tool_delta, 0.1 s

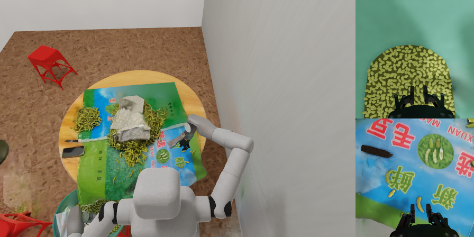R 39 1199 501, -22 96 -14, -55 0 84, 24. L -491 1472 80, 31 95 3, 6 1 -100, 19. Camera 1302, 0 85 52, 100 0 0

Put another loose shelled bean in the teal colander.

R500500500500500500501 L516500435499506502501
